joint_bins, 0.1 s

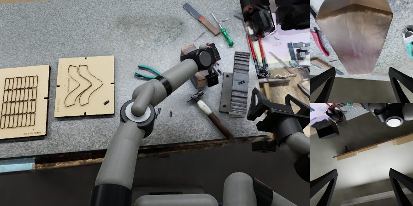R joints 32 73 126 -138 20 -48 -80, 277 -241 428, 93 1 -36, 9 96 28, 89. L joints -78 -15 -76 -43 -38 -9 -69, 577 -117 101, 43 18 -88, -38 92 0, 89. Camera 8 39 1068, 37 1 -93, -2 -100 -2

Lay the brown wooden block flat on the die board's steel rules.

128 128 128 128 128 128 128 252 130 127 127 129 126 129 129 255
